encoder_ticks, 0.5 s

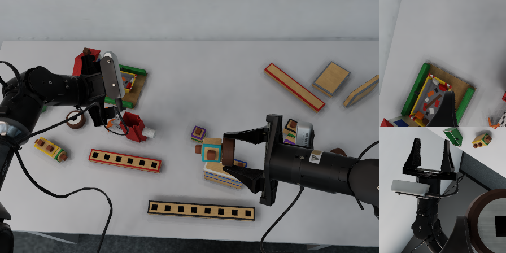R joints 30 60 -49 60 40 70, 202 -43 302, 35 85 -40, -81 5 -59, 51. L joints -3 88 -70 -29 50 95, 382 199 202, 44 -39 -81, -90 -18 -40, 69. Camera 1 -6 849, 41 6 -91, 1 -100 -6
2393,2729,1490,2733,2503,2850,51,2019,3051,1253,1718,2612,3124,69

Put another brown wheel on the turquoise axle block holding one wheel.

2393,2729,1490,2733,2503,2850,9,2120,3133,1221,1696,2654,3164,70
